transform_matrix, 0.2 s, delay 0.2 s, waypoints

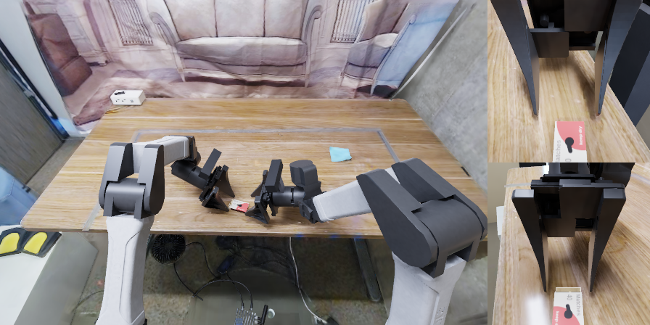R 374 15 27, 25 90 -35, 96 -27 0, 66. L 392 89 14, -25 -86 -44, -96 28 1, 53. Camera -14 25 626, 69 2 -73, 2 -100 -1
right matrix: 0.095 0.964 0.248 0.374 0.333 -0.266 0.905 0.015 0.938 -0.004 -0.347 0.027; gripper: 0.066
left matrix: -0.112 -0.961 -0.254 0.392 -0.421 0.278 -0.863 0.089 0.900 0.010 -0.436 0.014; gripper: 0.053

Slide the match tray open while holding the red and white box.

right matrix: 0.116 0.963 0.242 0.377 0.343 -0.268 0.901 0.028 0.932 -0.022 -0.361 0.014
left matrix: -0.119 -0.960 -0.253 0.393 -0.433 0.279 -0.857 0.090 0.893 0.008 -0.449 0.014
